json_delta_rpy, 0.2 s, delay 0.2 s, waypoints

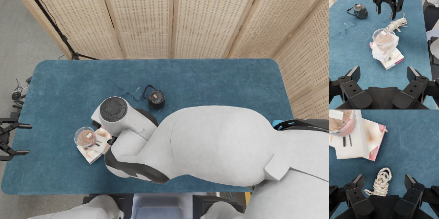R 322 187 119, 6 17 -98, 91 -42 -1, 73. L 257 496 215, 16 -69 -71, -97 -22 0, 85. Camera 140 -3 854, 37 2 -93, 5 -100 0

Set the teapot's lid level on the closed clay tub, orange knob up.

{"right": {"position": {"x": 147.8, "y": -92.6, "z": 13.2}, "rotation": {"roll": -7.0, "pitch": 3.2, "yaw": -17.4}, "grip": 0.38}, "left": {"position": {"x": -1.0, "y": -3.0, "z": -0.3}, "rotation": {"roll": -0.1, "pitch": 0.2, "yaw": -0.4}}}
